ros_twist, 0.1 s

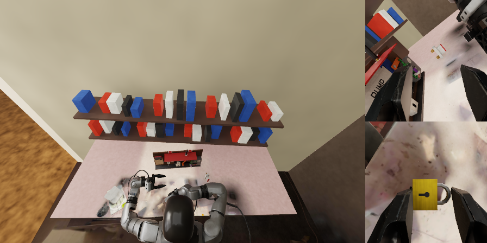R 179 71 57, -6 54 -84, 80 53 28, 37. L 260 114 141, 13 -99 1, -76 -11 -64, 49. Camera -69 12 1021, 70 1 -72, 4 -100 3

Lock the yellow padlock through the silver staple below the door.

right_twist: {linear: {x: 0.012, y: -0.015, z: 0.011}, angular: {x: 0.09, y: -0.20, z: 0.18}}
right_gripper: {position: 0.027}
left_twist: {linear: {x: -0.002, y: -0.060, z: -0.019}, angular: {x: 0.10, y: -0.14, z: -0.19}}
left_gripper: {position: 0.050}
